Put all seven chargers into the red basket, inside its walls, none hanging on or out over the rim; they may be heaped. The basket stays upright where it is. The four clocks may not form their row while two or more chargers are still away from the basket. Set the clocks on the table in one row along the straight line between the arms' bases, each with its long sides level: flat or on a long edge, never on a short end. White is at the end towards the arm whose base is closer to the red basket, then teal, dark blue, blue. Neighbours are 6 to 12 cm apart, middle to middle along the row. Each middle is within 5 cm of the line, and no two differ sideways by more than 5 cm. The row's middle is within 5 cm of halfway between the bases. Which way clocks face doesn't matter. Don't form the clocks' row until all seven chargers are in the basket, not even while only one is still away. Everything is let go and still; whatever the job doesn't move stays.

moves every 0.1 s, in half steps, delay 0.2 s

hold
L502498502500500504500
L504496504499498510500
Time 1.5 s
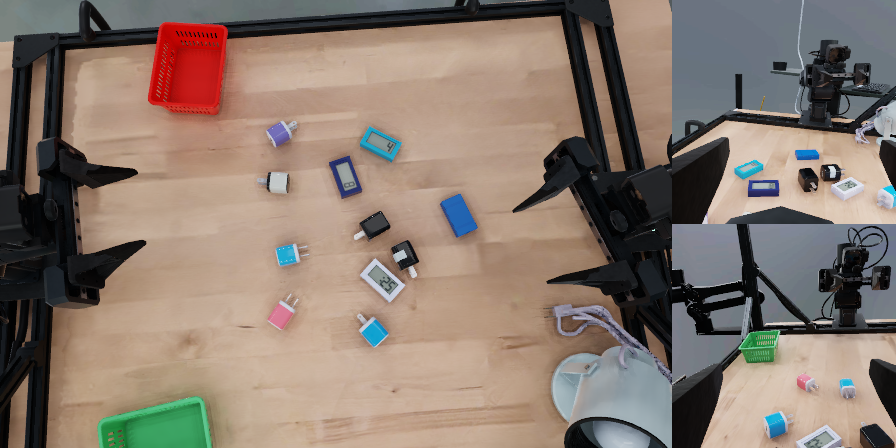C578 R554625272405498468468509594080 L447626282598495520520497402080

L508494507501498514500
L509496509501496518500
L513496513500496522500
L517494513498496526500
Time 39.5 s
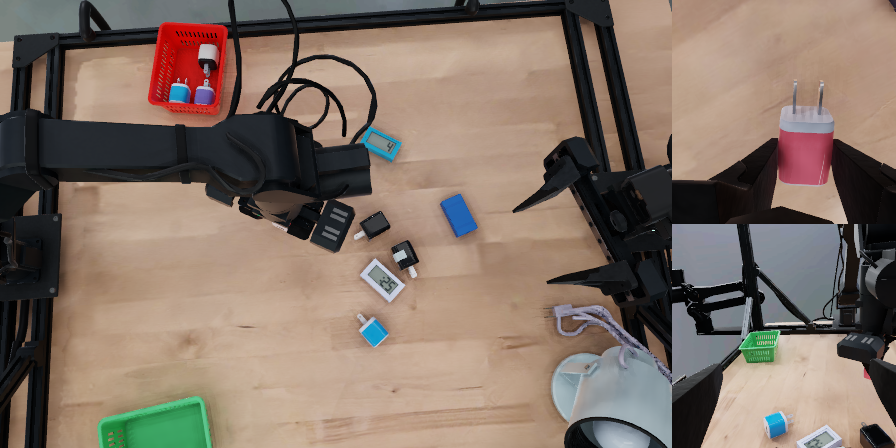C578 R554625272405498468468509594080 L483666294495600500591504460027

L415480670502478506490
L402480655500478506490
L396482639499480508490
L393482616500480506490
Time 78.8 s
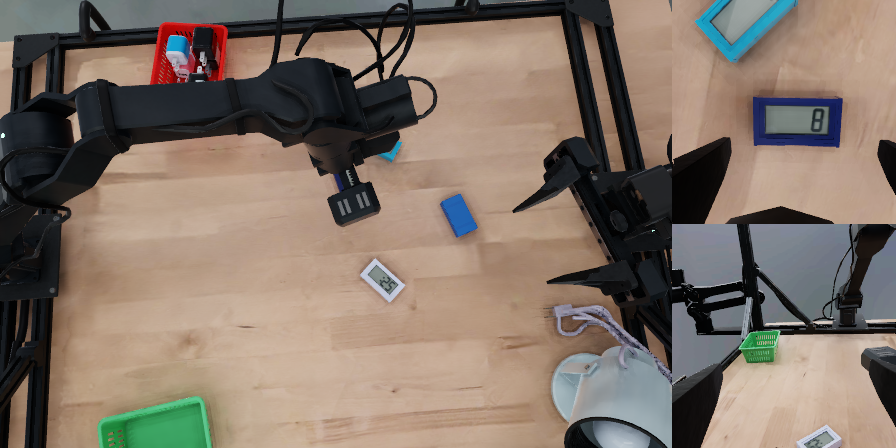C578 R554625272405498468468509594080 L505669306512599503532499405078

hold
hold
L498502500
L496500502500504500500
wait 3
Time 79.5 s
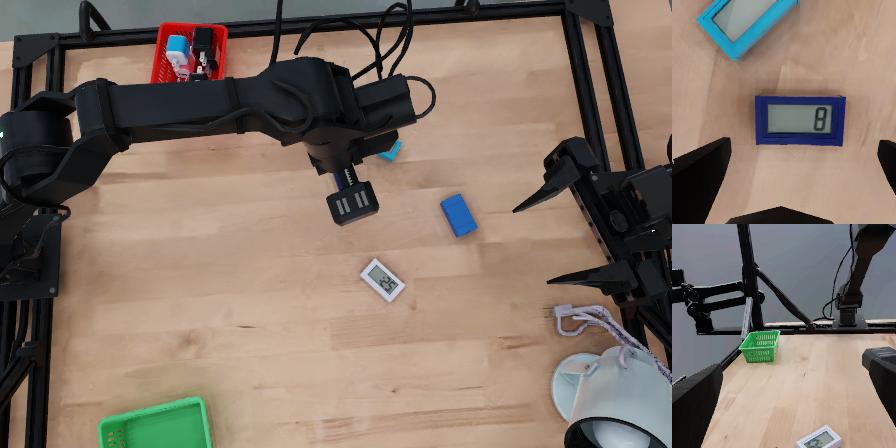C578 R554625272405498468468509594080 L505669307512599503531499405078

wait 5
L502512500
L504524500
L506532500
L504530502
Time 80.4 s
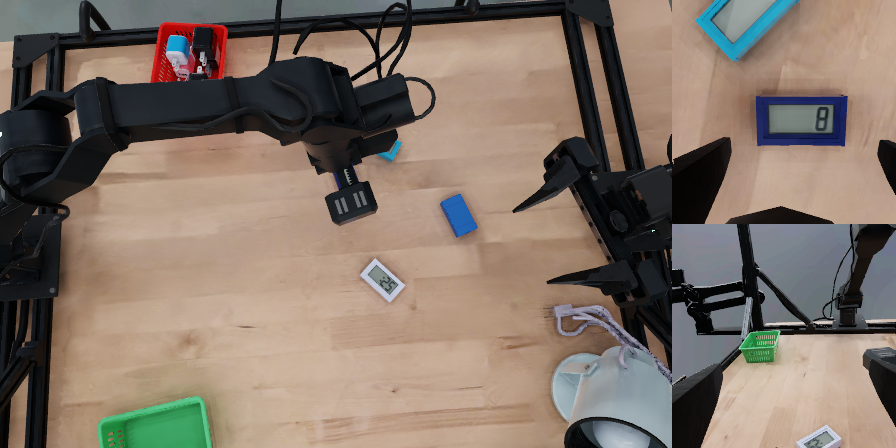C578 R554625272405498468468509594080 L505670307512599503530499405078

L504518502
L504516500
L504518500
L504520500
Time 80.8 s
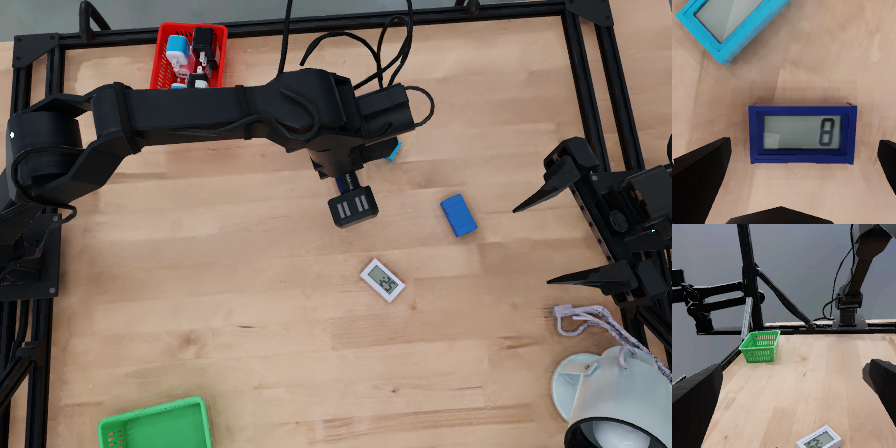C578 R554625272405498468468509594080 L505675307512599503530499405078

L504520502
L502512502
L502506502
L502502500500498500460
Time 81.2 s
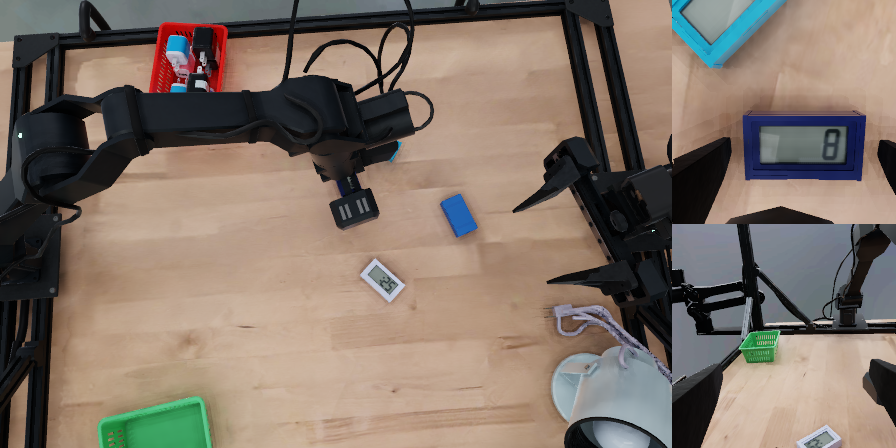C578 R554625272405498468468509594080 L506679307512599503530499405078

L500502500500498500460
L500500500500500500460
L500498502500500500460
L502500500500500500460
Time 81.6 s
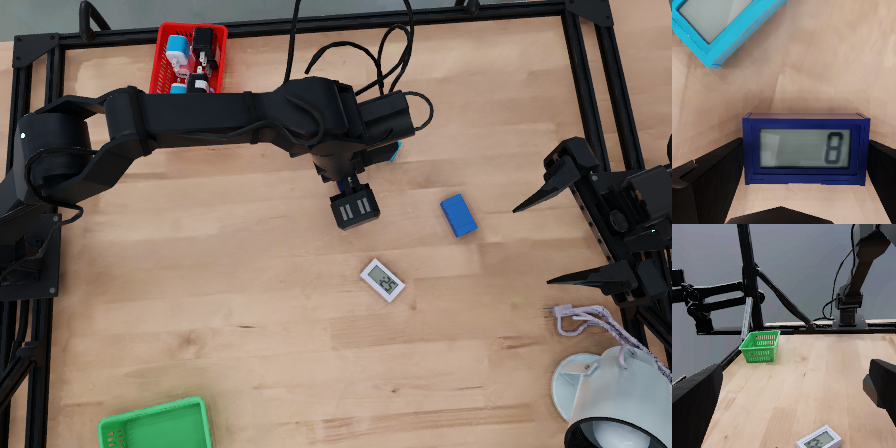C578 R554625272405498468468509594080 L506679307512599503531499405062

L500502498500500500460
L500490500
L500476500
L502468502
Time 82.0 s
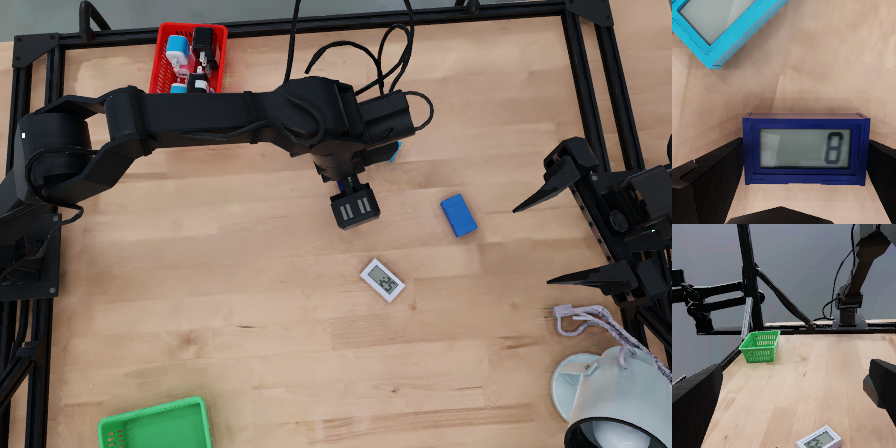C578 R554625272405498468468509594080 L506679307512599503531499405062

L500468502
L500468500
L500480500
L500492502
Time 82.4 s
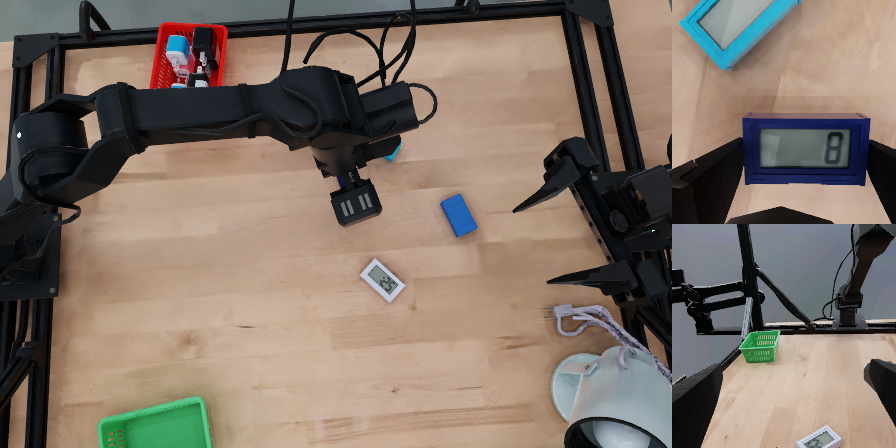C578 R554625272405498468468509594080 L506674307512599503531499405062

hold
hold
L509498455500516500490
L522496367500544500490
L520498339500552500490
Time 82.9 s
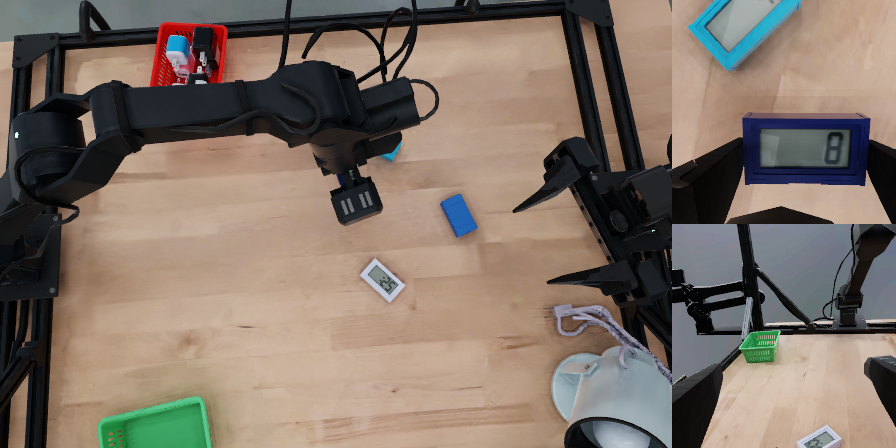C578 R554625272405498467467509594080 L506672306512599503530499405062

L507500406500530500490
L501498484500506500490
L499500508
hold
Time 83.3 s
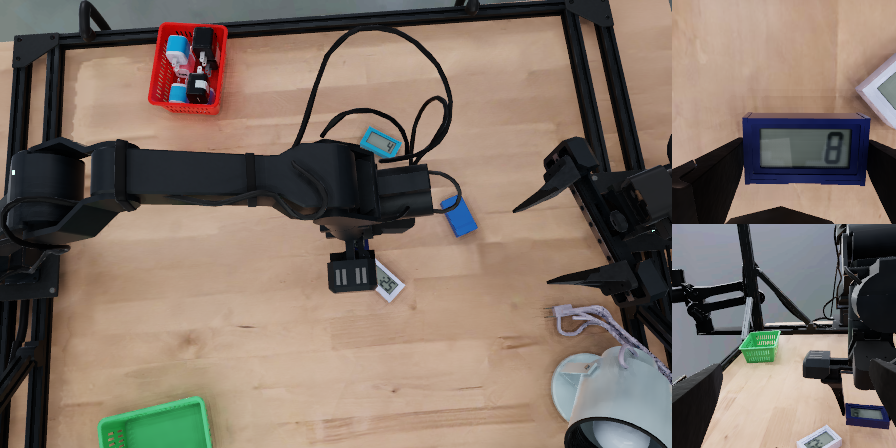C578 R554625272405498467467509594080 L509672284513599499505498400062

hold
hold
hold
hold
